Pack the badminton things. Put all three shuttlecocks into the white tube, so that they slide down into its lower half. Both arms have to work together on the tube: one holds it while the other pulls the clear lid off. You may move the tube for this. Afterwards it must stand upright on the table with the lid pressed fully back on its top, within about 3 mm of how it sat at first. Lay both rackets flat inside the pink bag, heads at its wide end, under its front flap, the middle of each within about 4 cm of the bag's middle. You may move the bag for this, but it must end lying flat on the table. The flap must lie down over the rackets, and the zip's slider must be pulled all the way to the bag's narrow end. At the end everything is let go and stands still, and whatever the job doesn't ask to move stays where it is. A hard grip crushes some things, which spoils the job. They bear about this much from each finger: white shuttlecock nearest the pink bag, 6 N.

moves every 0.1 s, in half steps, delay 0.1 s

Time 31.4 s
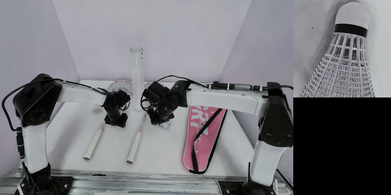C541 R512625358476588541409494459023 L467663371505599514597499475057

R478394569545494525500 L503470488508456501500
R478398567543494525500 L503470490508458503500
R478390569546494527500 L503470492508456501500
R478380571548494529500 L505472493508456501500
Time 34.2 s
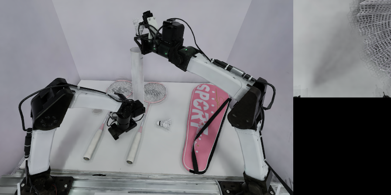C541 R492552411434497575425501434023 L471663361487598514575501566085

R489530509
R491524509
R493504507507498505500 L500476500
R495488505509498509500 L500452500
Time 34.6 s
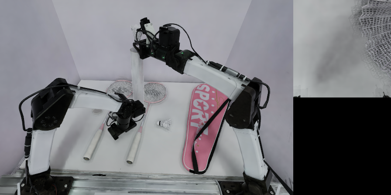C541 R490558412434501575425501434023 L470662361486598514575502566085

R494488503509498509500 L495424507498500496500
R495490505509498509500 L487408512495500493500
R497492504507498507500 L481404512493500491500
R498492502507500505500 L465414528484502482500
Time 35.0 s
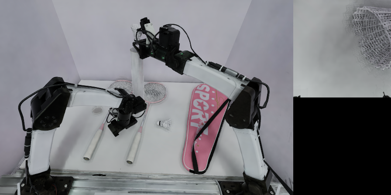C541 R490558412433499574425501433023 L471654362485598513574502567085

R498492502505500505500 L452432540477502477500
R498496502 L450454538475504477500
L459464531475508477500
L478468519479512474500
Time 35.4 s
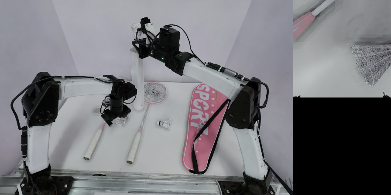C541 R490556412433495574426501433023 L462648371491600503571504571085

R500504500 L490468513483514474500
R500504500 L499476506485532480495
R500506500 L502480500490552485495
R500506500 L508482497495582489495
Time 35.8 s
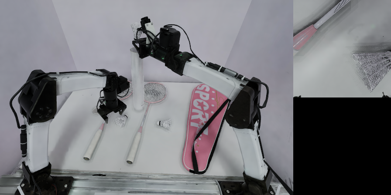C541 R490556412433495574426501433023 L460645373497600497577504564081

R500504500 L509488495495606491495
R500504500 L507488495495628493495
L508488497497644492495
L510488497497652492495
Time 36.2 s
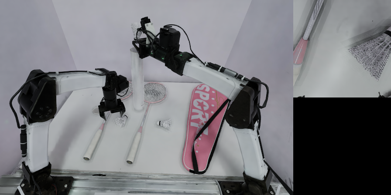C541 R490556412433495574426501433023 L460645372496600496596505526076

L510488499497658492495
L510488499497660492495
L508488501497662492495
L508488501497662492495
